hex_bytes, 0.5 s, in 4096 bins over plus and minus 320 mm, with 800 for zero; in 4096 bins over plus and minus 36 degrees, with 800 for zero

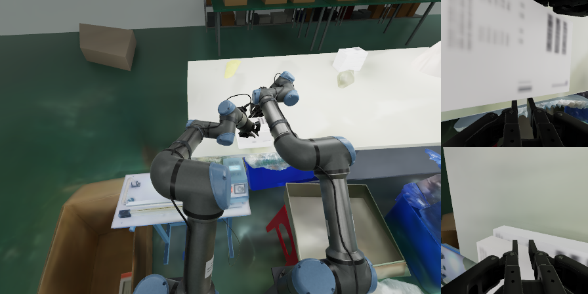R 174 780 955, -54 84 -3, 83 54 9, 17. L 182 783 806, 55 79 25, 81 -59 9, 15. Camera 940, -1 74 68, 100 2 0

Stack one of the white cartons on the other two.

80A8088057F880A802D0A7F18018077FE7EA7FDD06
